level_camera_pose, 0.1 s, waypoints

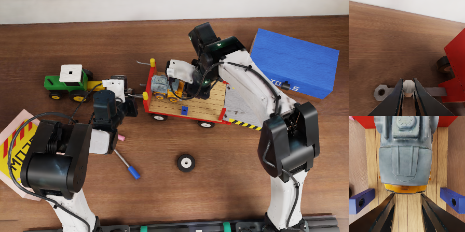R 44 778 385, -35 93 6, 18 0 98, 35. L -139 852 413, 27 48 83, 95 -26 -16, 14. Camera 898, 0 93 36, 100 0 0
R511695346465593506518500598035 L465713353527548583595474484014

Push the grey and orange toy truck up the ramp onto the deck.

R510695346464593506517500599035 L465713353527548583595475484010
